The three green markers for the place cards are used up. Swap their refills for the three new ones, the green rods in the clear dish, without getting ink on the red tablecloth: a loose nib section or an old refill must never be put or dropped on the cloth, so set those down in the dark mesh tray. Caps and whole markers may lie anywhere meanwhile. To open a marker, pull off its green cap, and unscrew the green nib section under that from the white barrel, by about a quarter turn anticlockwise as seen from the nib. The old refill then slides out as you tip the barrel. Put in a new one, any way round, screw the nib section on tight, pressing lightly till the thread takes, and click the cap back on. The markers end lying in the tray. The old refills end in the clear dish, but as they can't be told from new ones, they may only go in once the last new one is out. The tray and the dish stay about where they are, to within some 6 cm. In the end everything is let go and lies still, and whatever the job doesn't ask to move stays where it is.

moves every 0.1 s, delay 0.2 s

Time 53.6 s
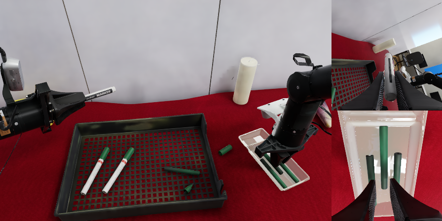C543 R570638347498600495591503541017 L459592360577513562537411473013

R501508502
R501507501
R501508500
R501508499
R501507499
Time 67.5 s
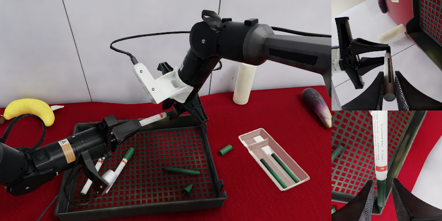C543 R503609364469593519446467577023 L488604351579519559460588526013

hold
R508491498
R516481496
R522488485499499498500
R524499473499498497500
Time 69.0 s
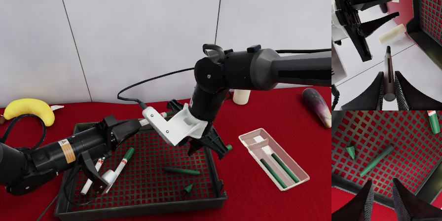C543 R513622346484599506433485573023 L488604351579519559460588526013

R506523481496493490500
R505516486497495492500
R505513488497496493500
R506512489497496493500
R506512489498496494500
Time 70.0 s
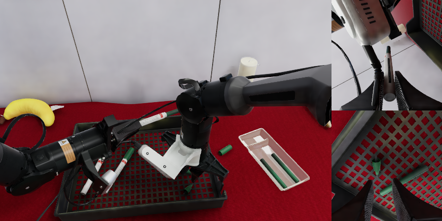C543 R515635337499600499424500565023 L488604351579519559460588526013

R504504494499498496500
R504503495499498497500
R505503495499499497500
R505502495499499497500
R504502496499499497500
R503502497
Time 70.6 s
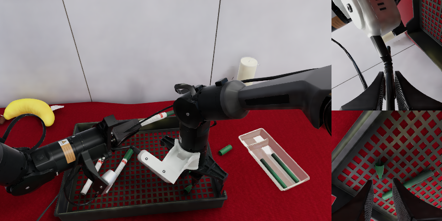C543 R515637336502600498423502563023 L488604351579519559460588526013

R502501497
hold
hold
hold
hold
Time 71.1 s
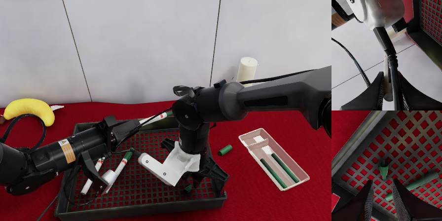C543 R516637335504600497422505563023 L488604351579519559460588526013

R499503501
R499506501
R498506501
R498507502
R497507503501501501500
R496507503
R497507503
R497508503
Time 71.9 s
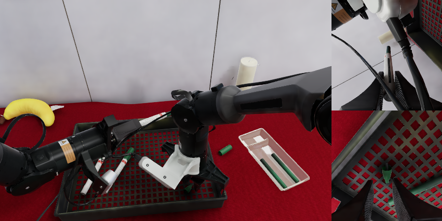C543 R516640335506600496423507563023 L488604351579519559460588526013

R497507503
R498507503
R498508502
R498508502
R498507503
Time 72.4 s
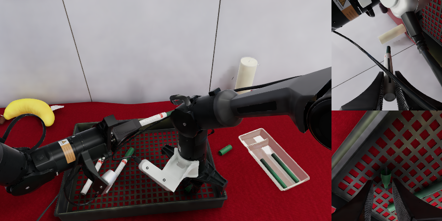C543 R516642335506600496423507563023 L488604351579519559460588526013

R498506503
R498506503
R498505503501500502477
R500500500500500500477
R500500500500500500491
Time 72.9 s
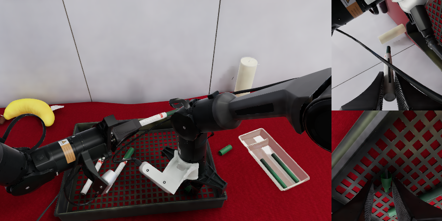C543 R516644335504600497423505563010 L488604351579519559460588526013

R500501500500500500492
R500501500500500500492
R500488500500500500492 L500500500482497487490
R500476500 L500500500465494473490
R500463505502501503492 L499500500455492466490
R498454511505502508492 L499500500455492465490
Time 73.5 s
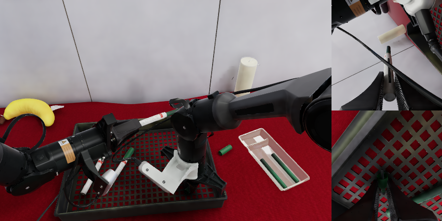C543 R516643335505600496423506563009 L488604351579518558466592517013

R496457513506503509492 L500500500463493472490
R499464523506505510492 L500500500465494473490
R502470531506507510492 L499500500464493472490
R502473535506507510492 L500500500465494473490
R502473540507508510492 L500500500464494472490
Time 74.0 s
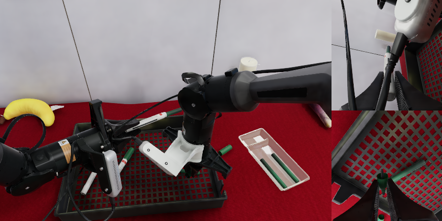C543 R516630339499600502425498566009 L488604351580516558509592462013

R501473543508508510492 L500500501463493471490
R501474542507508510492 L500500501464493472490
R501475542508507510492 L500499500464493472490
R502477543508507510492 L500499500463493471490
R502480541507506509492 L500499500464494472490
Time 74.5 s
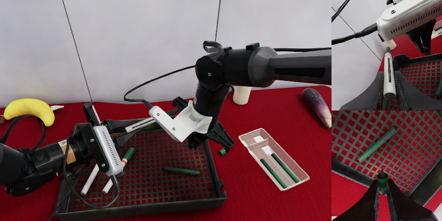C543 R519622353489599510433485573009 L488604351580515558544553427013

R501482539507506508492 L500499501466494474490
R500484535507505507492 L500499501470494476490
R500486530506504507492 L500499501474495480490
R499487526505503506492 L500499501479496483490
R499488522505503506492 L501499501483497486490
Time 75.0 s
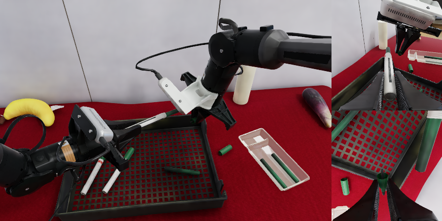C543 R521616367483597519440475576009 L488605351579514560561496421013

R498490516504502505492 L501499500489498491490
R495491511503501504492 L500499500488497490490
R492491510503501503492 L500498501485497488490
R490491509503501503492 L501498501482497486490
R490491507502501503492 L501498501482496485490
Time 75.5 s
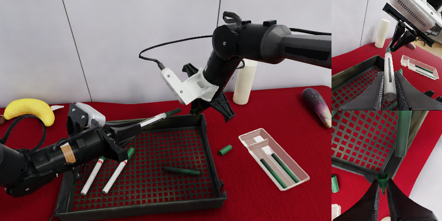C543 R520614372480596522443471577009 L488605351579514560561468427013

R489491505502501503492 L501498501482496485490
R490492504502501502492 L501498501484497487490
R492493504 L501498500473495478490
R495494504 L501498500461493469490
R497495504 L501498500451491462490
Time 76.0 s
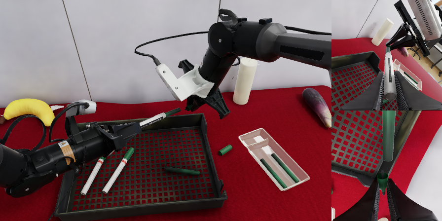C543 R517612373479595523444469577009 L488605351578514561554436446013

R498495504 L501498500448491459490
R498494504 L501498500465494472490
R498495503 L501498500483497486490
R499497502 L502497500495499496490
R499498501 L502497500
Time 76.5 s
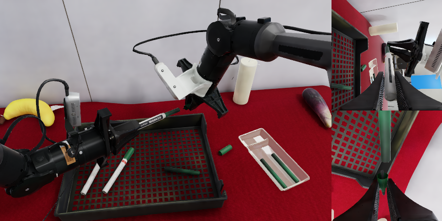C543 R517612374478595524444468577009 L488605351576515563521402498013

L501498500
L501498500
L501498500
L501498500
L500498501
L499498501
